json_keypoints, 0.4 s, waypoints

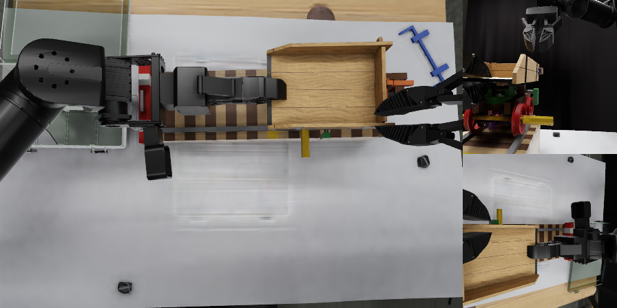R 366 -240 231, 1 60 -80, 100 1 2, 13. L 421 -120 143, 0 -99 12, 1 -12 -99, 4. Camera 295 -1 699, 7 -10 -99, -1 -100 9
{"right": {"points": [365.2, -312.3, 326.3, 349.8, -240.0, 230.4, 383.1, -239.8, 231.0]}, "left": {"points": [420.4, -1.1, 127.7, 421.0, -121.7, 130.6, 420.6, -118.7, 154.5]}}

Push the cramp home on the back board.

{"right": {"points": [380.0, -360.7, 324.4, 365.5, -300.5, 220.2, 399.8, -296.8, 223.3]}, "left": {"points": [420.1, -1.2, 127.8, 420.7, -121.5, 132.6, 420.4, -119.0, 152.5]}}
